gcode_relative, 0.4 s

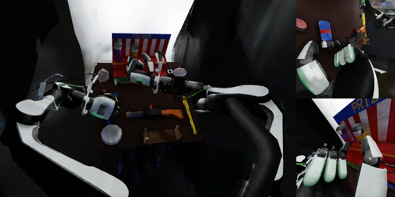R 589 25 160, 90 1 -44, 9 -98 15, 44, tips 45 106 70, 47 38 75, 21 76 6, 35 73 -11, 48 72 -25. L 444 156 14, 33 -19 -92, -50 -87 0, 52, tips 30 -108 74, 31 -31 78, 20 -73 13, 36 -71 1, 49 -73 -16. Camera -34 159 800, 52 -20 -83, -16 -98 13

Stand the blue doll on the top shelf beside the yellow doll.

T1 G91 G1 X0.0 Y0.0 Z0.0 A0.0 B0.0 C0.0 S51.0
T2 G91 G1 X-0.1 Y-1.1 Z1.3 A-0.3 B0.0 C-0.1 S47.7
